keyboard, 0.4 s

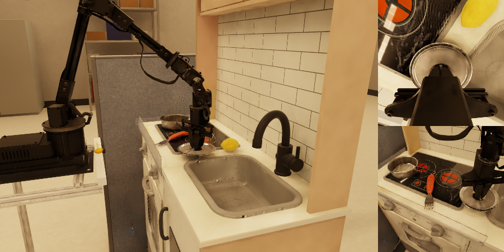R 19 253 678, 1 100 -1, 77 -1 -64, 3. Camera 287, 0 29 96, 100 0 0

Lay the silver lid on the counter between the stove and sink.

> f8 x3
